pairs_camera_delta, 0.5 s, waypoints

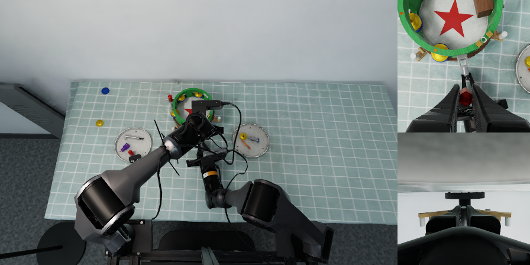R 10 47 867, -23 -77 60, -97 21 -10, 8. L 3 -3 751, 0 5 100, 100 0 0, 14. Camera 851, 0 -39 -92

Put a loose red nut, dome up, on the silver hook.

R: position x=-1 y=+0 z=+0 rotation rx=+0.0 ry=+0.1 rz=+0.1 grip=-8 | L: position x=+1 y=-8 z=-4 rotation rx=+1.7 ry=+0.0 rz=-0.2 grip=-14
